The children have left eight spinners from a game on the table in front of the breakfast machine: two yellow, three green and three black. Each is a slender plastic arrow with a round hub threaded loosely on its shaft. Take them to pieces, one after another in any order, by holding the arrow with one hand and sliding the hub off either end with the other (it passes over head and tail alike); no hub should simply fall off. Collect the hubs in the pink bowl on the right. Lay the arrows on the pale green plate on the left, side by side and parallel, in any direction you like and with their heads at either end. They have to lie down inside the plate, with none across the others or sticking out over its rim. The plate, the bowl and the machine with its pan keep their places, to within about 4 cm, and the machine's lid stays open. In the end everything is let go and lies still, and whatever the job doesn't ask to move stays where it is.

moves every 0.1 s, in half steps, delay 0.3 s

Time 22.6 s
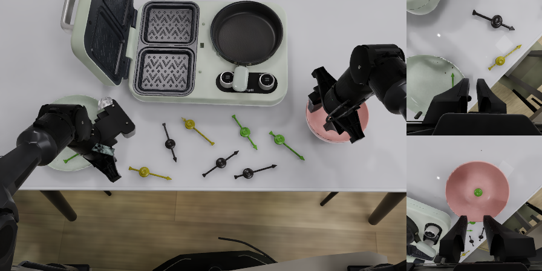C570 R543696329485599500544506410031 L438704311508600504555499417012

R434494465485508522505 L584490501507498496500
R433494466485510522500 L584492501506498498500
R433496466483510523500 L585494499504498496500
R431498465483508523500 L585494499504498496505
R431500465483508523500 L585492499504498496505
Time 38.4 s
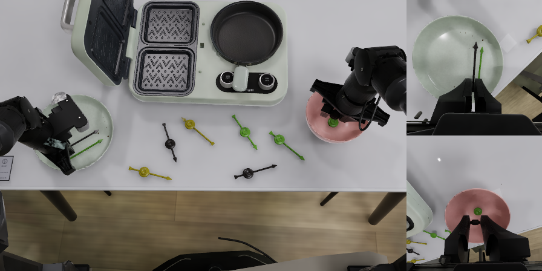C570 R554703333497600503589504454020 L411707317508599507555502417002

R506516516507498496490 L496520493
R506510516506498498504 L496516493
R506508516506498498514 L496514493
R506506516504498496512 L498512491
R506506516504498496508 L498512491
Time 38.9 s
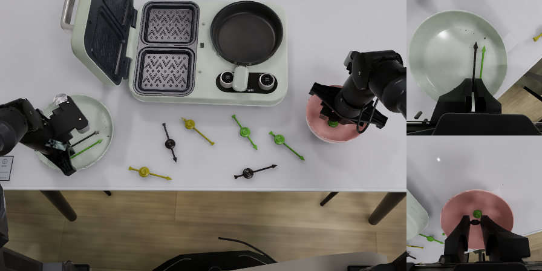C570 R554706333497600503589504455020 L411709318507599507555502416002

R505504514506498498500 L499510493
R503500513506500498500 L499506496
R502498509 L499504499
R501498504 L499502499499502501514
L499500499499502501510
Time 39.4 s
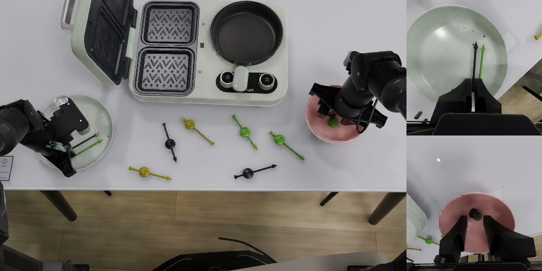C570 R555707334498600504589504455031 L411710317507600506555501416002

L500500500499502501505
L500500500
hold
hold
hold
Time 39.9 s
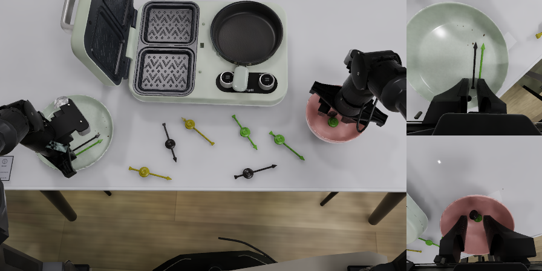C570 R555707335499600506589504455031 L410711317507600505554501416012

hold
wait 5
R499474499 L506476500500492500500
R499448499 L511454498499486499500
R482432486504486502500 L536448495499474499500
R468428473507476505500 L557454489496464498500
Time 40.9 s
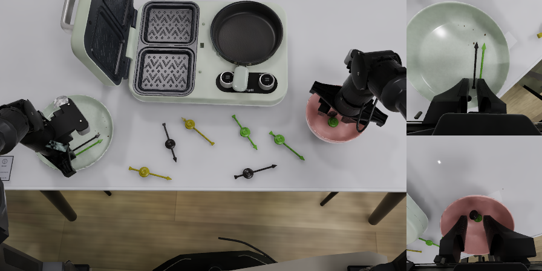C570 R555706336499600506589504455031 L410710317506600505555501417012

R447450461510468505500 L572472487496456498500
R435476454509466508500 L576482489496450498500
R427494447508466506500 L576490489496450498500
R426500453512468508500 L577492488494450500500
R426500459515468508500 L577492488494450500505
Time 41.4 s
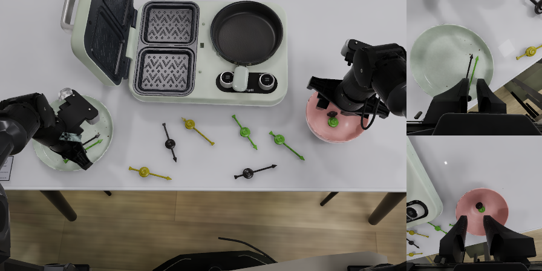C570 R550695333497599512594507466031 L419704317506600505572499430012

R426502459515468508500 L576492489496450498505
R426502462514468506500 L576494489497450500506
R424504463515470505500 L574496487496450501500
R426506464517470504500 L574498493496450501500
R426508464517470504500 L572500497493450501500
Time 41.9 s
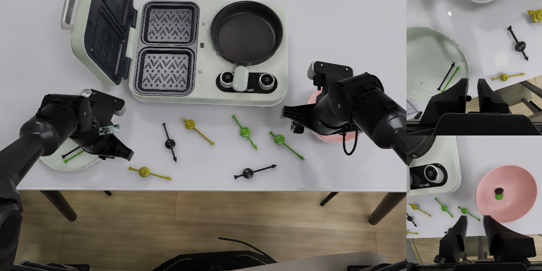C570 R535695323490598518599512492031 L437703315504600504593497463017

R428508467518470503500 L570500507493450501505
R427508469520472504500 L569498514494450502505
R432506472520474504505 L560498519494454502505
R439506477518478503505 L548496521497460503500
R449504481515480502500 L537496521497468503500
